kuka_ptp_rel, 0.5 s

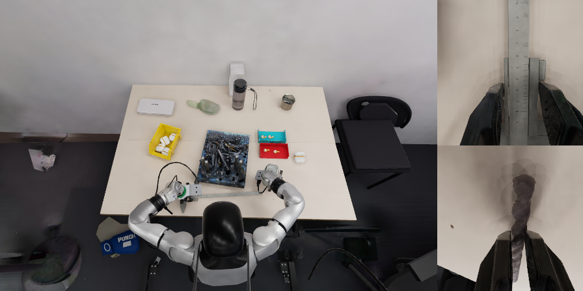R joints -80 -63 85 9 6 62 72, 264 -279 18, -15 -28 -95, 90 -44 -2, 11. L joints -71 75 -75 -16 -33 32 -48, 241 132 13, 0 -37 -93, -100 1 0, 29. Camera -29 12 1076, 45 -2 -89, -6 -100 -1

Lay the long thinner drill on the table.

R: PTP_REL {A1 0.60, A2 0.43, A3 0.05, A4 -0.10, A5 -0.04, A6 -0.43, A7 -0.52}
R: GRIP(0.0)
L: GRIP(0.0)
